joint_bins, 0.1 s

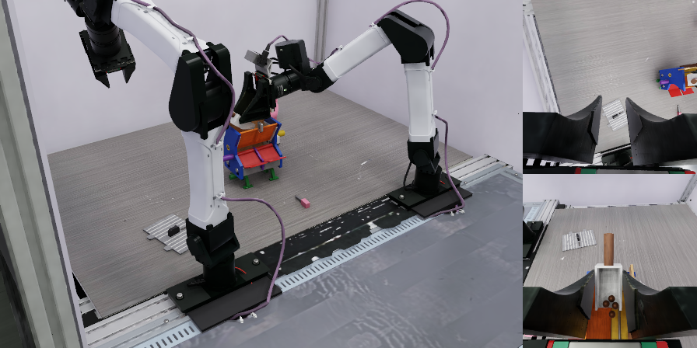R joints 30 101 60 27 -57 -11, 326 44 188, 5 99 -13, 100 -5 -1, 36. L joints 15 90 112 -72 25 15, 356 333 334, 68 -26 -68, -22 -96 15, 35. Camera -726 720 745, 71 -50 -50, -58 -82 0

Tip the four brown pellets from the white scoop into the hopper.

128 129 127 134 128 131 0 128 128 128 128 128 128 101
